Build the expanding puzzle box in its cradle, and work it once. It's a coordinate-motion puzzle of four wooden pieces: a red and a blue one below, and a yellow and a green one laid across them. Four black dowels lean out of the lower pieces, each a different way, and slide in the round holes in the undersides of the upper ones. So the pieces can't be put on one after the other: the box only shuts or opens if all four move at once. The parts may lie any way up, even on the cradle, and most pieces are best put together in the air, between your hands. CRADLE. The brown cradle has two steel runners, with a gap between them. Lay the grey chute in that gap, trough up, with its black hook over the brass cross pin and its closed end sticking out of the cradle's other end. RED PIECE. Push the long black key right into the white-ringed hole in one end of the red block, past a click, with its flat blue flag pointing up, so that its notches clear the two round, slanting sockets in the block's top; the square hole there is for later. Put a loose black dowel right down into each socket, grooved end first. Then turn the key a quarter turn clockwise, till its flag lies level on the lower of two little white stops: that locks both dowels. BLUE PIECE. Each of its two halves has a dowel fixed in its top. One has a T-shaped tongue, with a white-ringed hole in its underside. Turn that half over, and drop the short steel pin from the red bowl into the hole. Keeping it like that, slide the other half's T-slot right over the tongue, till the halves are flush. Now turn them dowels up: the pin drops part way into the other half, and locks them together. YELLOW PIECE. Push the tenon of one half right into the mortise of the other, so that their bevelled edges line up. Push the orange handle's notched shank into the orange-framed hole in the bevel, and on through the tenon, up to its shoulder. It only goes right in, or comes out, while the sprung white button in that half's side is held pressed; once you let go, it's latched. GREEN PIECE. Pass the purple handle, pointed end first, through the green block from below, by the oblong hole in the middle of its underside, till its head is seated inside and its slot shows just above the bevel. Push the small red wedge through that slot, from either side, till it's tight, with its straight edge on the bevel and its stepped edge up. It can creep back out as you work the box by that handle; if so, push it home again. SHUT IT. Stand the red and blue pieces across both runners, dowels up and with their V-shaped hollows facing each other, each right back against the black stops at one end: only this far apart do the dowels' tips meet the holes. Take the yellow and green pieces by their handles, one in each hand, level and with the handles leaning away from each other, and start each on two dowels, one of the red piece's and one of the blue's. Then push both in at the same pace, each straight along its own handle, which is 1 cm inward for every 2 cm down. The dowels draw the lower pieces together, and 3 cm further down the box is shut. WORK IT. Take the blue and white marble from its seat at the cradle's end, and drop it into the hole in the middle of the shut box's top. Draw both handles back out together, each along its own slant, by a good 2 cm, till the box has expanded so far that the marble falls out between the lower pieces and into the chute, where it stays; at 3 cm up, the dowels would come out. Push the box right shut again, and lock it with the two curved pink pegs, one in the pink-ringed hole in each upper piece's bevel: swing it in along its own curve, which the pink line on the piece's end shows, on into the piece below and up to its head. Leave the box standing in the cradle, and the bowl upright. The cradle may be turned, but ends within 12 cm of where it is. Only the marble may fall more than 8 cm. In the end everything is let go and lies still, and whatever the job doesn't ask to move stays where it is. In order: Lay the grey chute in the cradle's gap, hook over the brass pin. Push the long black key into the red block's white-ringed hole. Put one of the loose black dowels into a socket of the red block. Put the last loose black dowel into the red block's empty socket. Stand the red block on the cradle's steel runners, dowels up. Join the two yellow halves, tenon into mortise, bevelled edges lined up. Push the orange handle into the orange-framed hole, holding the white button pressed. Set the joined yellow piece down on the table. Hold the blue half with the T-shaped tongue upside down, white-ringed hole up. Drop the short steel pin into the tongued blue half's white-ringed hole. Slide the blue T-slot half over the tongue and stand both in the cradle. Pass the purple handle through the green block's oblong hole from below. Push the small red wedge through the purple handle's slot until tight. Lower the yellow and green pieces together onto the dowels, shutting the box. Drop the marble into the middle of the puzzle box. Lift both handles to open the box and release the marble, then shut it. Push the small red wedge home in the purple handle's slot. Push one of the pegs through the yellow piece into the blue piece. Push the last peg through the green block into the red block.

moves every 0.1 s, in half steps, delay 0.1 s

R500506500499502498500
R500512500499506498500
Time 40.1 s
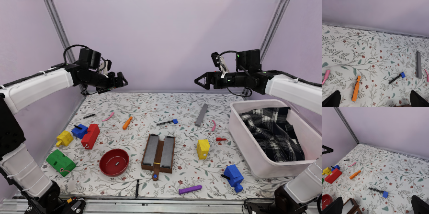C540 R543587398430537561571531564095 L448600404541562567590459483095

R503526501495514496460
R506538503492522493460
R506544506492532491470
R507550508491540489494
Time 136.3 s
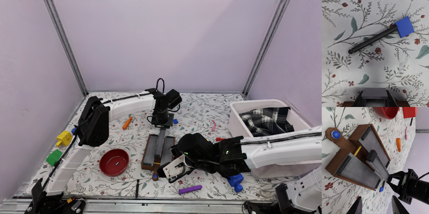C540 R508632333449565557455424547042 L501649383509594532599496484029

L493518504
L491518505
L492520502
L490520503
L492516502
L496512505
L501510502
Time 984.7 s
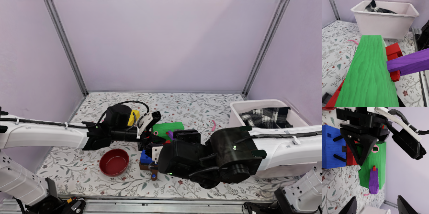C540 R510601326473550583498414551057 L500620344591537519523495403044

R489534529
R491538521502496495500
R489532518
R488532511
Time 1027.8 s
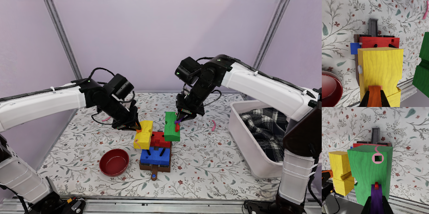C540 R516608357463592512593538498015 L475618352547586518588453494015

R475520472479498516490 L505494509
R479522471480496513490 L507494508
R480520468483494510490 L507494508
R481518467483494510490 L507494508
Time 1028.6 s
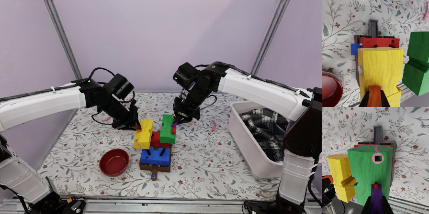C540 R513612358459591511591542493015 L475618352547586518588453494015

R489512465483492507490 L506494506
R491512464483492507490 L504494503
R491508464483492507490
R491508464483492507490
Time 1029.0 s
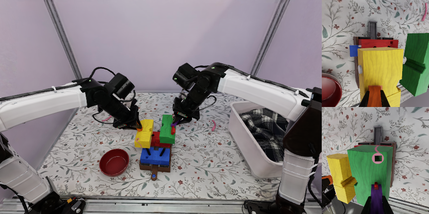C540 R513613358459590512591542493015 L476617353548586519588453494015

R490508462483492507490
R490508462483492507490
R491508464483492507490
R492508461483490507490
R492508461483490507490
R492508461483490507490
R493506463483490507490
R490506462483490507490
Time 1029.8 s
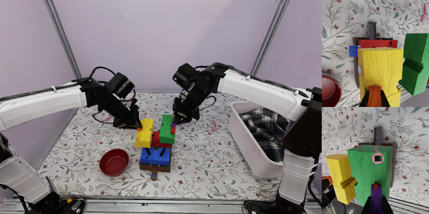C540 R513613358459590511590542493015 L476617353548586519588452494015

R492504465483492507490
R491500468486492508490
R491500468486492508490
R493500467488492507490
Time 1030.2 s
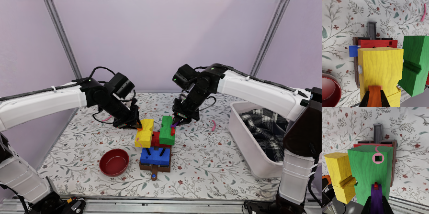C540 R513614357459591510590542493015 L476617353548586519588452494015

R492500470488492507490
R492500470488492507490
R492498470488492507490
R492498470488492507490
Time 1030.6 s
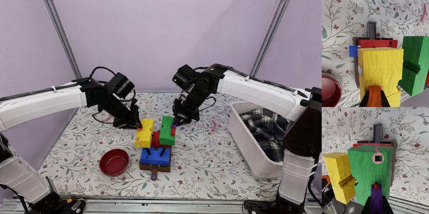C540 R513614357459591509590542493015 L476617353548586519588452494015

R492498470488492507490
R492498470488492507490
R492498470488492507490
R493498472488494507490
R496496477491494505490
R497494483495496503490
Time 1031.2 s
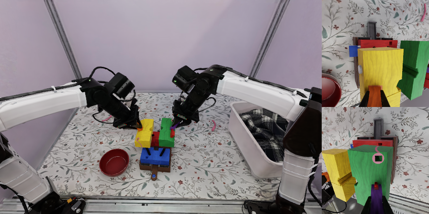C540 R512615355457590506590543493015 L476617353548586519588452494015

R499492489
R500492491
R500492491
R500492491
R500492491
R501492493
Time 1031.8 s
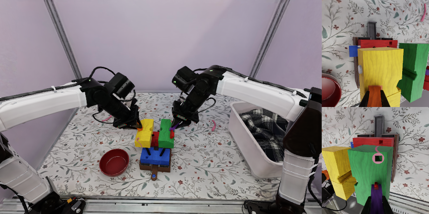C540 R511615354457590504590543493015 L476617353548586519588452494015

R502492495
R504492495
R505492497
R503492498
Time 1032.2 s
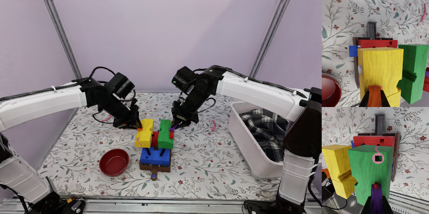C540 R511615354456590504590544493015 L476617353548586519588452494015

R503494498
R503494498
R503496498
R503496498
R503496498
R503494498
R503494498
R503496498
R503494498
R503494498
R503494498
R503496498
R502496499
R502496499
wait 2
R502498499
L500502500
R502500499
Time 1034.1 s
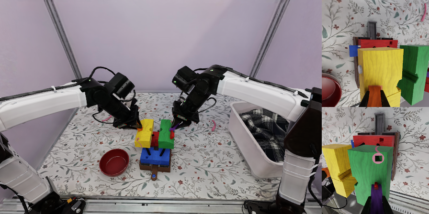C540 R512614353456590503590544493015 L476617353548586519588453494015

R503504501499500503490 L500506500
R505508502 L502510499
R505516502 L504514500
R502520503500502504490 L506518499
R499516507 L504518500
R497514511501502506490 L504520500
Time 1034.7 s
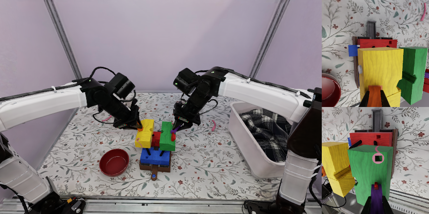C540 R513616352457590502590543493015 L477617353548586519588452493015

R495510512502502508490 L503526501
R495510512502502508490 L502526499
R498512508 L500528500
R497506511 L497528499
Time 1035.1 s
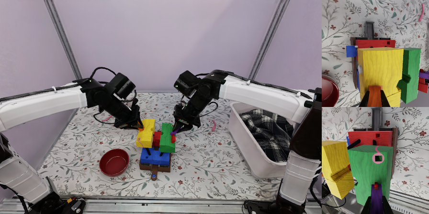C540 R513618351455589501589545493015 L478617353549585519587451493015

R495504512 L497528499
R495502512 L497528499
R497502511 L497528499
R497504511 L497526499
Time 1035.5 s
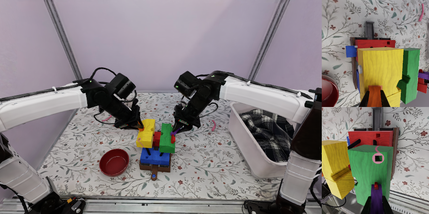C540 R512618351455589501589545493015 L478617353549585520587451493015

R498504513 L497526499
R498504513 L496526500
R499504510 L496526500
R499504510 L496526500
R499504510 L496526500
R499504510 L496526500
R499504510 L496524500
R499504510 L498516501
R499502510 L501508502
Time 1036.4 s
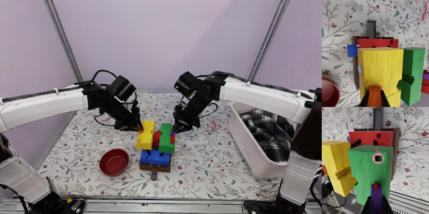C540 R512618351454589502589546493015 L477619353548586519588452493015

R500500509 L502504503
R500500504 L501506502
L500506500
L500506500
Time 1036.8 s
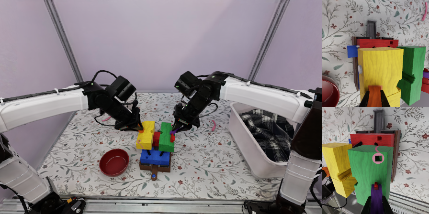C540 R512618352453588503588547493015 L477620353548585519588452493015

L500506500
L500506500
L500506500
L500506500
L500506500
L500506500
L500504500
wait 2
L500504500
hold
R501504497 L500504500500502500490
R499506494 L499506498
R499508494 L499508498
R498506497 L499510498
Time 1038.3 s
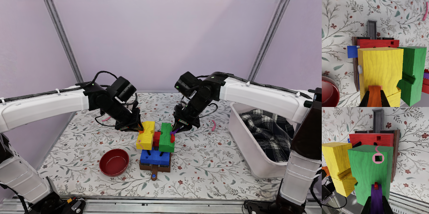C540 R512619352454589502588546492015 L477621353548586519588452494015

R496502497503500501490 L499508498502500499490
R496502497 L502506499
R496502497 L502504499
R499502498505500502490 L502500499
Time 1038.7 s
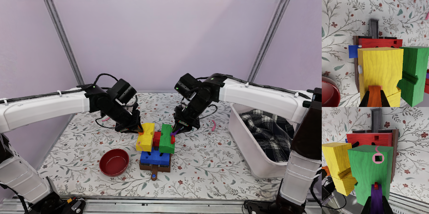C540 R513620352454589502588546492015 L477623353547586519588453494015

R499502498505500502490 L502498499
L502500499504502500490
R499500498
hold
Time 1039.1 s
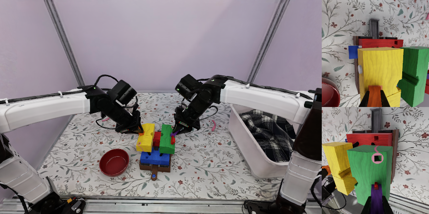C540 R513621352453588503588547492015 L477624353547586519588453494015

L501496497
L499496498
L499496498
L499494498
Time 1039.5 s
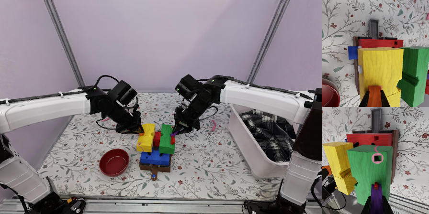C540 R513621352453588503588547492015 L477624353547586520588453493015

L499494498
L499494498
L499494498
L499494498
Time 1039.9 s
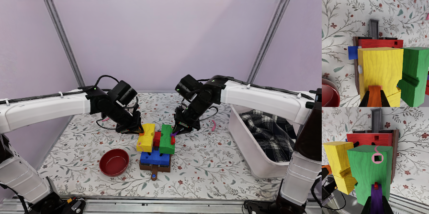C540 R513621351453588503588547493015 L477624353547586520588453493015

L499496498
L499496498
L499496498
L499494498
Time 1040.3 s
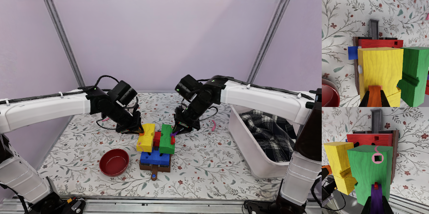C540 R513621352453588504588547493015 L477624353547586520588453493015

L498494497
L498494497
L499494498
L499494498
L499494498
L498494497
L498494497
L499494498
L499494498
L499494498
L499494498
L499494498
L499496498
R498502501 L499496498
L501498497
R497504499
R496504500500502500490 L501502497502500499490
